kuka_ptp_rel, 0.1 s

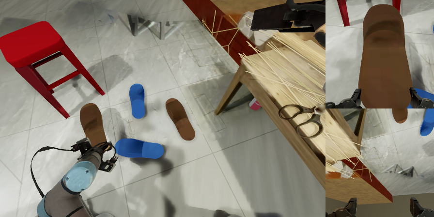R joints 82 -116 82 -113 -83 -4, 433 -200 701, 84 0 -54, 0 100 1, 88. L joints 46 -132 155 -126 -56 114, 356 353 134, 52 27 -81, 46 -89 -1, 79. Camera 159 9 857, 51 3 -86, 1 -100 -3

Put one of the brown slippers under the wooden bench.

R: PTP_REL {A1 0.03, A2 0.04, A3 -0.08, A4 0.09, A5 -0.02, A6 -0.01}
L: PTP_REL {A1 -0.20, A2 1.67, A3 -0.55, A4 -2.04, A5 -1.43, A6 2.59}
L: GRIP(57.6)
